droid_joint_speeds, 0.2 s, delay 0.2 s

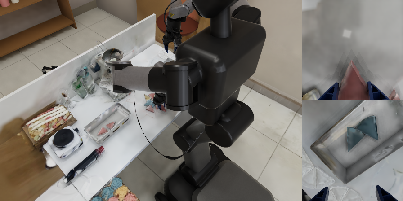R joints -83 -62 87 -79 85 -67 -29, 443 -269 164, 0 0 -100, 43 90 0, 50. L joints -72 32 -98 -108 -124 -67 -10, 217 41 31, -1 0 -100, 4 100 0, 30. Camera -276 610 1011, 45 -44 -77, -70 -72 0

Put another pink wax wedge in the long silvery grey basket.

[0.00, 0.00, 0.00, 0.00, 0.00, 0.00, 0.00, 0.51, -0.32, 0.21, 0.29, -0.11, 0.51, -0.16, 0.22, 0.78]
